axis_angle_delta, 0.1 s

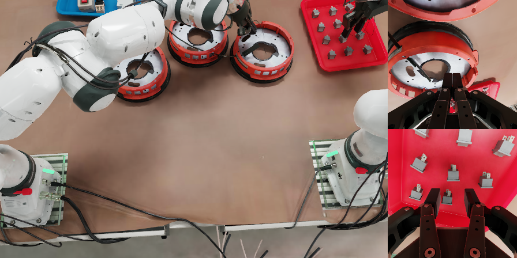R 459 -615 77, -12 -4 -99, 36 -93 0, 38. L 469 -243 109, 7 -49 -87, 96 -19 19, 0. Camera -249 8 1085, 34 -2 -94, -7 -100 0

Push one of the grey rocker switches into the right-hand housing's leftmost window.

right position: 0.0 0.0 0.0; rotation: -0.20 0.11 -0.97 0.1; gripper: 3.8
left position: 0.0 -0.4 -0.2; rotation: -0.13 0.34 0.93 1.3; gripper: 0.0
